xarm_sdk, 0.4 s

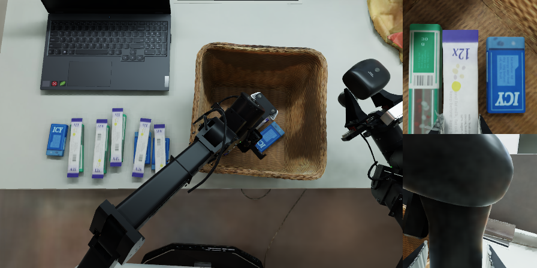R 496 -295 224, 81 57 17, 58 -82 0, 46. L 433 -78 65, 31 -35 -88, -73 -68 1, 27. Camera 214 24 914, 23 1 -97, 6 -100 0
right.set_servo_cartesian([495.9, -295.0, 224.3, 0.6, -80.2, -145.4])
right.set_gripper_position(449)
left.set_servo_cartesian([432.9, -78.3, 64.6, 179.3, -27.9, -46.8])
left.set_gripper_position(264)

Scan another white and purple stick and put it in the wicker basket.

right.set_servo_cartesian([496.1, -295.0, 224.1, 0.4, -80.2, -145.2])
right.set_gripper_position(8)
left.set_servo_cartesian([431.6, -75.6, 36.4, 179.5, -25.9, -46.9])
left.set_gripper_position(371)
